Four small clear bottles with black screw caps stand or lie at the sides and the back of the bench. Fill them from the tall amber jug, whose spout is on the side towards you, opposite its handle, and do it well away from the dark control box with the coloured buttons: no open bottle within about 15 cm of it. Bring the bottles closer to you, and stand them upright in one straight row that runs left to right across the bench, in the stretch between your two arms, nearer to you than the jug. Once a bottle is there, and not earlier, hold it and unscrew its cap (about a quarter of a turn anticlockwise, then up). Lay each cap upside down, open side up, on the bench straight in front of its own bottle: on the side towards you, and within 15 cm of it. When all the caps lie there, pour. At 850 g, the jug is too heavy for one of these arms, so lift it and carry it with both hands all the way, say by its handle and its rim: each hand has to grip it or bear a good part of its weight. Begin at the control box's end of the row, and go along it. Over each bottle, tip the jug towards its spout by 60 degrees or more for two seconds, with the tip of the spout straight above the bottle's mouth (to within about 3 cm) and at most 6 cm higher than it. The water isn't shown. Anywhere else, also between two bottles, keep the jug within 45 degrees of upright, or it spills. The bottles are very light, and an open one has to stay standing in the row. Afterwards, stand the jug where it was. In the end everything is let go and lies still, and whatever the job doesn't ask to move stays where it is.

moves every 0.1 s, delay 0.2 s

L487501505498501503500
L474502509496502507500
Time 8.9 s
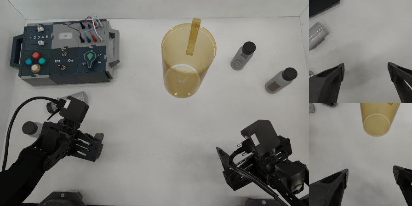C575 R541645264465576555587504550067 L450663274515591538592502461068

L450502516492502510500
L435501519489503513500
L424501514487503511500
L423501508486505508500
L422502499485505505500
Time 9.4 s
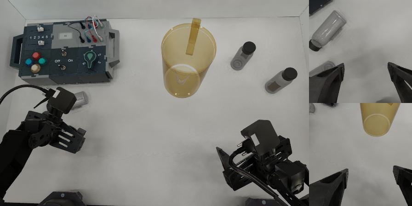C575 R541645264465576555587504550067 L432666277503597526588510454068

L423501493485504502500
L437500490488503500500
L451499490492502498500
L473498495496501499500
L487496500
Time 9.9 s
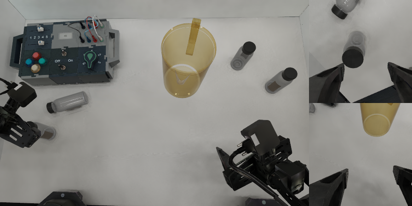C575 R541645264465576555587504550067 L401669275498600503583503444068

L496495504
L498495504
L499496504
L499496505
L499496503
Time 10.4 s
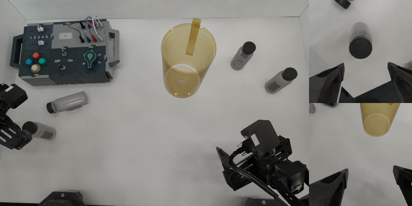C575 R541645264465576555587504550067 L396669273499600499583501444068

L500498502
hold
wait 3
L501506505
L502512509
L503523511
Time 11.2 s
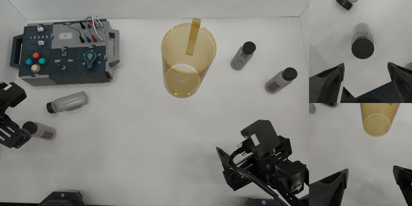C575 R541645264465576555587504550067 L396668274498600500583502444068

L504530509
L503527504
L504521499
L503513496
L503508495
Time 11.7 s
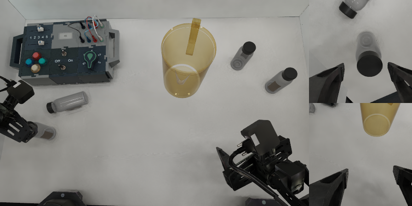C575 R541645264465576555587504550067 L396676279498600502582503443068

L503506495
L503505494
L503505494
L503505494
L502503497
L502502498
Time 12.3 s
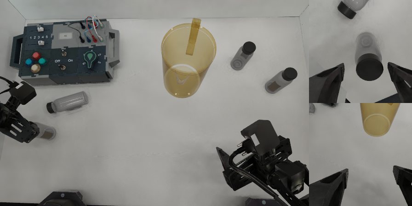C575 R541645264465576555587504550067 L396678279498600502582503443068

L501502499
L500501500
hold
hold
hold
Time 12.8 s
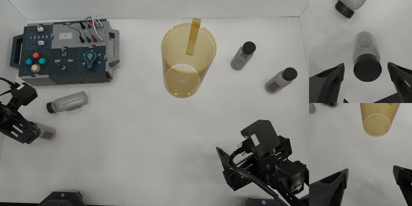C575 R541645264465576555587504550067 L397679278498600501583502444068

R497507502505496497500 L501500500500500500461
R493512504510492493500 L501500500500500500461
R484522507518483489500 L500500500500500500475
R476529509523476487500 L499500500500500500489
R471536510524471488500 L499500500500500500489
R468539509522469489500 L500500500500500500489
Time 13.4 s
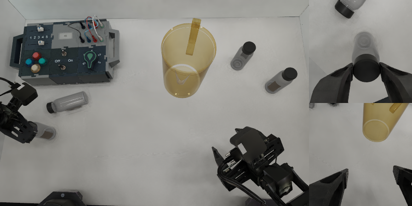C575 R538650266465570562579487560067 L397679278498600501583502444040

R475532510516476494500 L502491500500501500490
R478526504507480499500 L502491500
R475531502503476501500 L502483501501502500490
R472538502498472504500 L518479502502513500490
R470540503493472510500 L534475503502523500490
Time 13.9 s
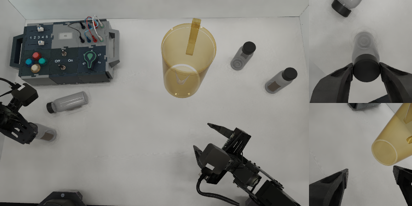C575 R527664270449559562550462578067 L398678277499600499582500443040

R471534505489474516500 L553483501502534500490
R472530506487475520500 L564491497501541500490
R474527506486476523500 L569496495501543500490
R476524505485475525500 L569498494501543500490
R478522503486472526500 L569499494501544500490
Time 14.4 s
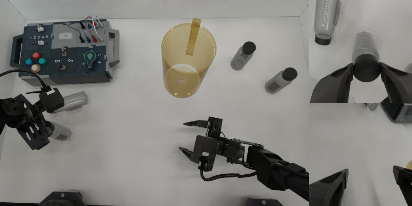C575 R515682273420552528520480596067 L417672277499600500550501414040

R480522503488471526500 L568499495500544500490
R485517502492475521500 L568498495501544500490
R490512500495479516500 L568498497501543500490
R496504501498488509500 L569498498501543500490
R499498501499494504500 L570497499501543500490
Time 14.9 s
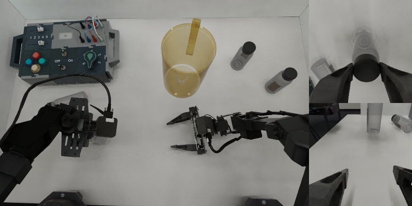C575 R506694274404522484484499599067 L448673273500600500484500401040

R500495501 L571497499501543500490
R500495501 L571497499501544500490
R500495501 L564501499501539499490
R500494501 L557505499501534499490
R500495502 L538512501500521499490
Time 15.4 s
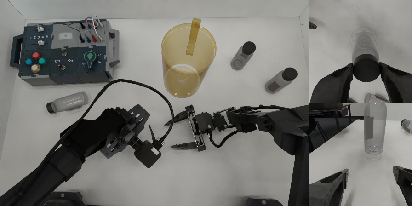C575 R505695274404517476476499597067 L478673270500600501426500433040

R500495502 L521517502501511499490
R500496502 L509513504501504499490
R500497502 L505507504
R500498501 L502502502
L502502502
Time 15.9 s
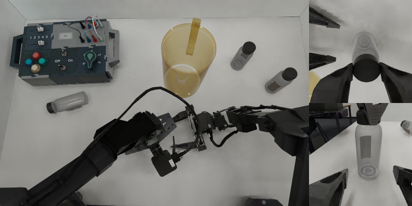C575 R505694274404516476476499597067 L490679270500600501412500453040

L502502502
L502502501
L502502502
L502502502
L502502502
L502502502
R492503498 L502502501
R485507495 L502502501
R472511491 L502502501
R462515486 L502502501
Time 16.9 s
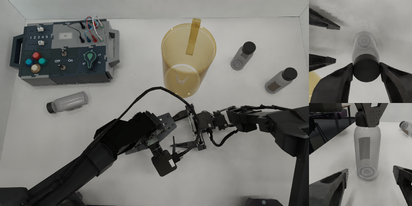C575 R504694275404516477476499597067 L490679270500600501411501454040

R462515486 L502502501
R466512488 L502502501
R477510492 L502502501
R485508495 L502502501
R492507497 L502502501
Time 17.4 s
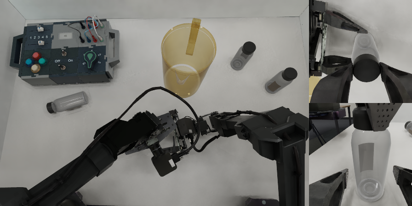C575 R491697271404516476476499597067 L490679270500600501411501454040

R496505497 L502502501
R497505497501500500466 L502502501
R498505497500500500466 L502502501
R498505496500499500479 L502502501
R498505497500500500488 L501502500
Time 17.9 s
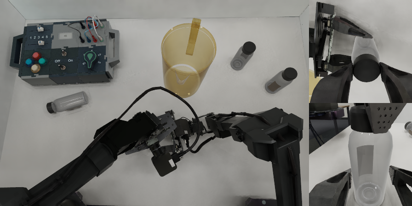C575 R488697271404516477477499597050 L490679270500600501411501454040

R498505497500499499488 L502502500
R498505497500499499489 L502502500
R498505497 L502502500
R498504497 L502502500
R498504497 L502502500
R498504497 L502502500
R498504497 L502502500500486499490
R498504497 L502502500500472499490
R498504497 L501502500500455500490
R498504497 L502502500500444500490
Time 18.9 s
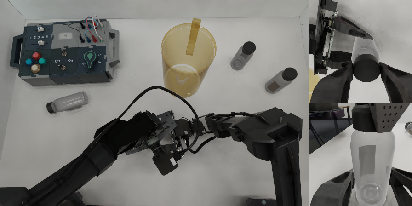C575 R488697271404515477477499597046 L490679270500600501416501445040

R498504497 L502502500500440499490
R498504497 L502502500500440499490
R498504496 L502502500500440499490
R498504496 L502502500500439499490
R498504497 L502501500500439499490
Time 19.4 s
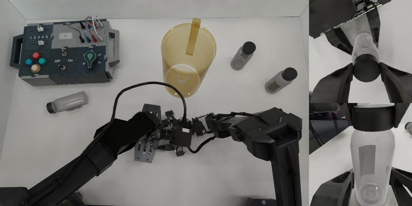C575 R488697271404515477477499597046 L490679270500600502492502400040

R498504497 L502499500500440499490
R498504497 L502496500500453500490
R498504497 L502494500499467500490
R498504497 L502492500499483500490
R499504497 L503487501500494499490
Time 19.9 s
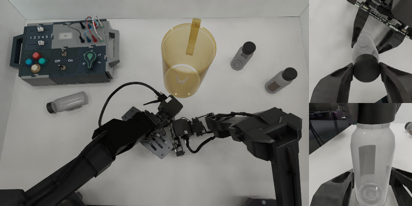C575 R488697271404515477477499597046 L490677270499600502572502431040

R499504497 L504480502504499497490
R500504497 L505473503507500495490
R500504498500500499522 L506471504516503489490
R500504498500500499522 L505474504523505484490
R500502498500500500515 L504476504529507479490
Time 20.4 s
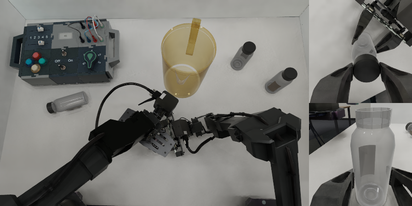C575 R488698270404515477476499597049 L491673270501600505579502439040

L504477504531508476490
R508497502 L505477504532509473490
R515494504 L505477503531509471490
R527487508497501500500 L505477501528509471490
R535480512496503500500 L505477501525509471490
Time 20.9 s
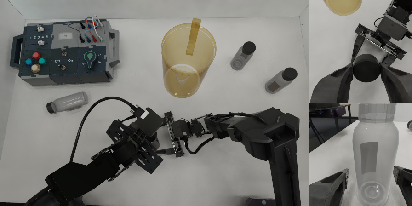C575 R488699270404516476475499597066 L492664271536583542573503432040

R532471510487506500500 L503477502521508472490
R526466506480508500500 L501478501518507472490
R517460501471511500500 L501478500514508472490
R511457498465513500500 L502479499511508473490
R508455498462515500500 L501481499506509473490
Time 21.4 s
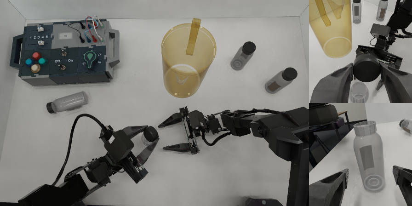C575 R500690272403513480482518597066 L494655271571542556564495423040

R507454498461516500500 L502481497504510472490
R507454499461516499500 L500485498501508476490
R507454499461516499500 L500487497500507480490
R507455498461516499500 L499494498500504489490
R507457498461516499500 L498498500500501495490
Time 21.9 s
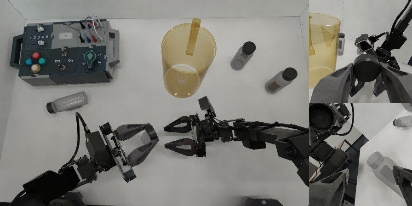C575 R502671270400506495501573569066 L495646270588506548548478415040

R506458497462516499500
R505458496462515498500 L498502500
R502461495464514498500 L498502500
R500464497466514498500 L498501500
R492476500477510499500 L498501501
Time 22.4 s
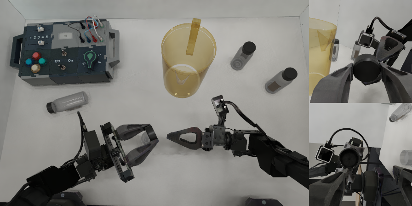C575 R505652268401511513512599508066 L495645269589499545544474414040

R486487502487506499500 L499501501
R489496502494503500500
R494496504
R499496505
R499497505
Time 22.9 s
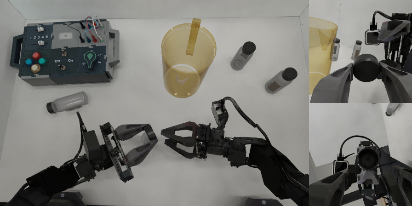C575 R501645267403517519512597477066 L495645270589500546544474414040

R499497505
R499497505
R500498503
R500499502
hold
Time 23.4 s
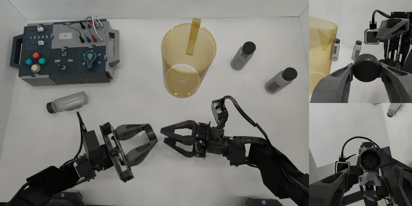C575 R501644267403516520511597477066 L495645270589500546544474414040

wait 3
R494503502
R487504503
R479506501
R475506500
R480505500
R486503500
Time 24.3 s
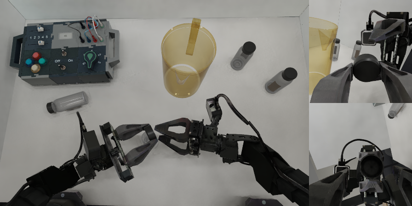C575 R496645269404516521511597477066 L495645270589500546544474414040

R493502500
R497501499
R498500498501499499461
R499500498501499499461
R499500497501499500475
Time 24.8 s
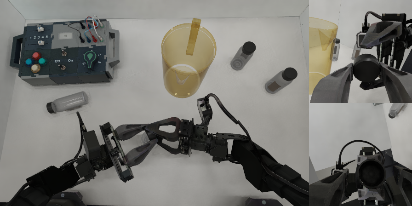C575 R492646270404516521511597476060 L495645270589500546544474414040

R499500497501499500489
R499500497501499500489
R499500497501499500489
R499500497
R499499497
R499499497
R499499497
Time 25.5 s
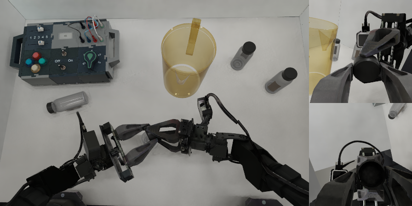C575 R492646270404516521511597477040 L495645270589500546544474414040

R499499497
R499500498
R499500498
R499500498
R499499498
R499500498
R499500498
R499500498
R499499498 L499500501500500500528
R499500498 L500500500500500500528
L500500500500500500519
R506503508499503499490
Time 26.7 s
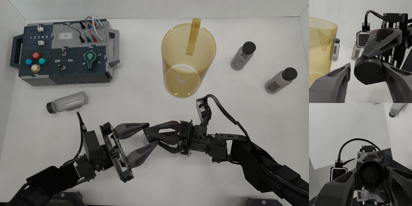C575 R491646268403515519511597479040 L495645270589500546544474414056

R506503509499504499490
R505502508499503499490
R503501505
R501501503
hold
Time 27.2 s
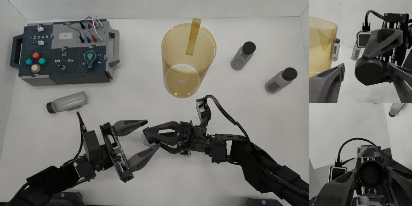C575 R491646269403516520512597478040 L495645270589500546544474414067

R510499498501501500490 L488500495
R519498496503502500490 L477500489501501501500
R518500492512507499490 L472502486507503506500
R512506488520511498490 L473506483511505511500
R502512486525513493490 L485514487519510518500
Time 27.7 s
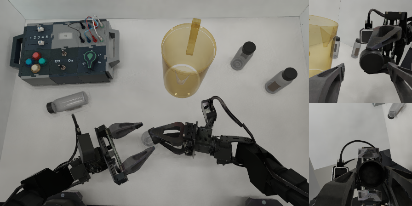C575 R496646268404516524511598481039 L490646267589501545544475414067

R496516485527514488490 L496520491525513524500
R494518484527512483490 L500525496528516527500
R495519485527512479490 L499525500529517527500
R495519486525510476490 L494526505529517526500
R495520486523508473490 L491526506529518526500
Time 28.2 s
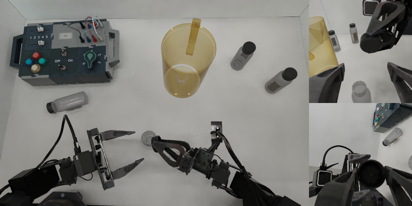C575 R496651264414516549529593521040 L485655262593517532528518406067

R496520486520506471490 L487526508530519525500
R495520486518506470490 L485526509530520524500
R493519486514505470490 L481525511529520524500
R493520486510504469490 L479525512529521523500
R493519486505503470490 L475524514528522523500
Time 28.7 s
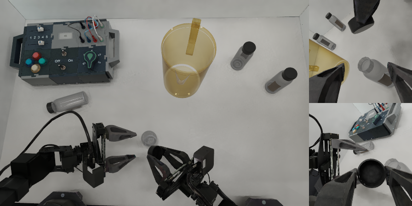C575 R494659258431530566568558545040 L480667263589542517485563424067

R492519486501502470490 L473523516528523523500
R492520485495501472490 L470522518528523522500
R492520484491501474490 L469521519527524522500
R492523486489500479490 L465519521526525522500
R490525487488499483490 L464518523526526522500
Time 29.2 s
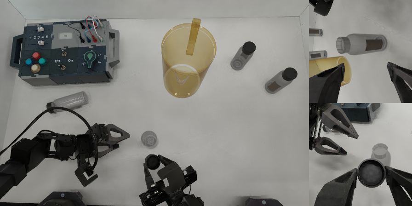C575 R493668253455555570588514546040 L469678268576564510440575471067

R490531490489498488490 L461516525525527522500
R491536493491498492490 L460514526524527522500
R494544498495499496490 L458512527523528522500
R495549502497499498490 L457510528522528523500
R496552504 L456507530522529523500
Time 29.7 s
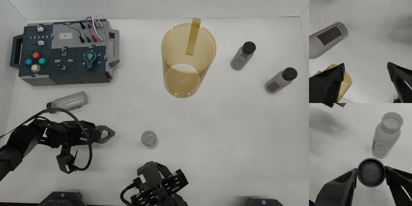C575 R491682248469574559588500547040 L454686277556582510419551529067

R496552504 L455505531521530523500
R496544503 L454503532520530523500
R496536502 L453501533519531524500
R496522501 L453498534518531524500
R497512501 L453495535517532525500
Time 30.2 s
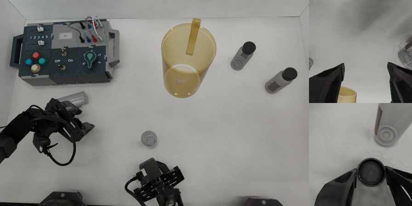C575 R490704250470576557588500547040 L435690288532593517435508576067

R497505501 L460493531514526521500
R496501501 L468492526511520517500
R498501501500500501516 L480493518507511510500
R499501500500500501516 L489494512504505505500
R499501500500500501512 L494495509503501502500
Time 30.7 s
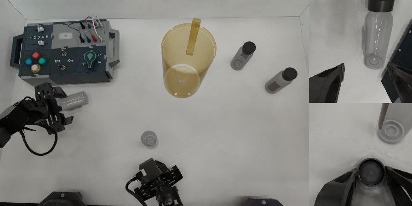C575 R489708250469576557587499549041 L420690298513596526473478594067

L496495508503501502500
L496495507503500501500
R501502500 L496495507
L497495506
R503491495 L498496504
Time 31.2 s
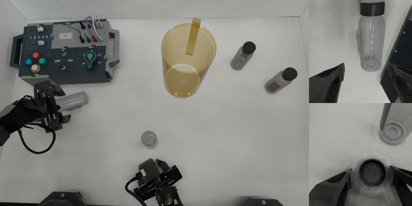C575 R489708250468575558587500549055 L419690300511596527476476594067

R506480490 L499497502
R507471486 L499497502
R505467482 L499497502
R504478487 L500498501
R501489492
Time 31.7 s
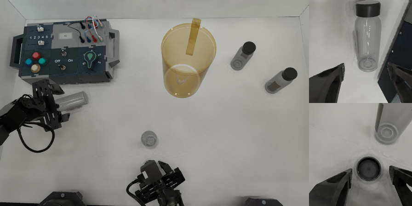C575 R491702248469575558588500548055 L418689301511595528476475594067

R501496496
R499497497
R499497497
R499497497
R499498497
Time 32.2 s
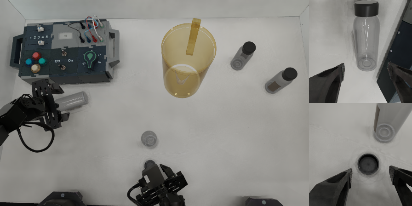C575 R492698246469575558588500547055 L418689301511595529475475594067

R498498498
hold
hold
hold
hold
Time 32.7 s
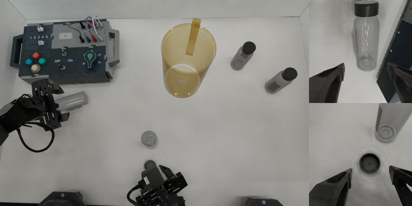C575 R492698245468575557588500548055 L418689301511595529475474594067

L501507503
L501514507
L502527512499499500500
L504536515499498500500
L505538514
L507537511
L505527508
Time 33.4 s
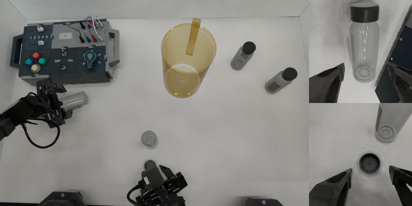C575 R492698245468575557588500548055 L417697305510595529473474593067

L505518506
L504510503
L504506501
L504504500
L504503500
